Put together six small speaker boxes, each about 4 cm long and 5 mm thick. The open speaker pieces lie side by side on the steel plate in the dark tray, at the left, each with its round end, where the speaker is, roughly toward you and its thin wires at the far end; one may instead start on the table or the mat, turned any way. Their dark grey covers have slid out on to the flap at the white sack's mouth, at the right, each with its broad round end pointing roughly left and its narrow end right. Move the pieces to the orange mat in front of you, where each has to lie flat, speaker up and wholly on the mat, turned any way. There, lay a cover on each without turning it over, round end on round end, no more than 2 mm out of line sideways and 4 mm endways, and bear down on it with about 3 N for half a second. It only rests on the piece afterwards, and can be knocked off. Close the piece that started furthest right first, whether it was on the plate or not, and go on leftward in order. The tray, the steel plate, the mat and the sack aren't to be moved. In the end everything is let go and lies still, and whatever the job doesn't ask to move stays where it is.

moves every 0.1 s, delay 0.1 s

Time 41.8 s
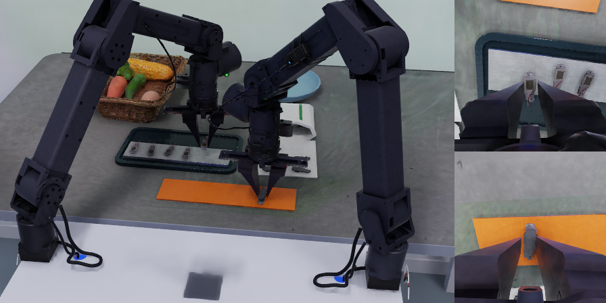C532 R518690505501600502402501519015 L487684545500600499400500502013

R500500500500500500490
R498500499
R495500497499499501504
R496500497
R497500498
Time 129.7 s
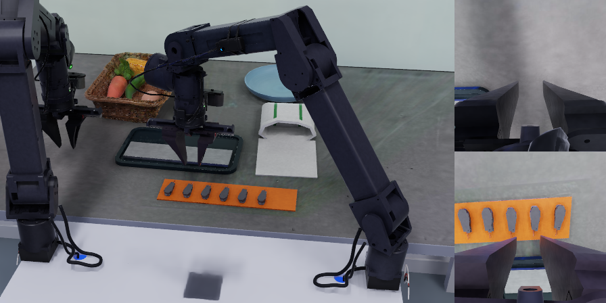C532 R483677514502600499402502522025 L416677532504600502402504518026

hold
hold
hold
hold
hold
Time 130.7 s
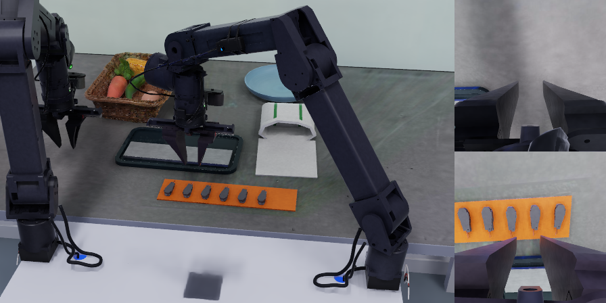C532 R482677514502600500402502522025 L416677532504600502402504518026

hold
hold
hold
hold
hold
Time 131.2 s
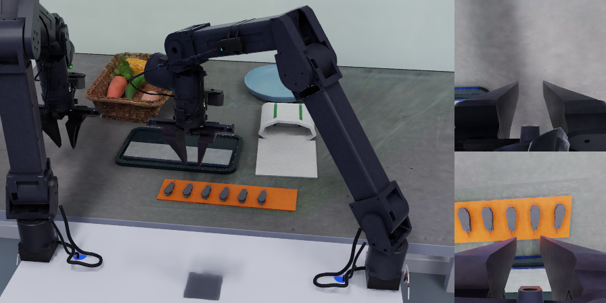C532 R482677514502600500402502522025 L416677532504600502402504518026

done
